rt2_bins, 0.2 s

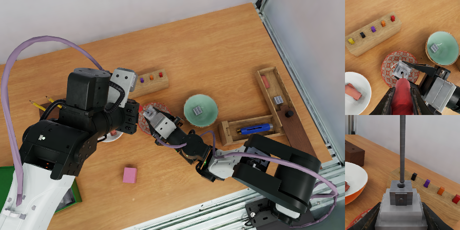R 375 -5 107, 88 47 -8, 47 -84 28, 36. L 361 34 248, 41 -46 -79, -56 -81 18, 16. Camera 153 -3 759, 29 -9 -95, -29 -96 0

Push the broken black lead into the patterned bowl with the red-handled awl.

0 128 128 128 128 128 128 186 128 128 128 128 128 128 255
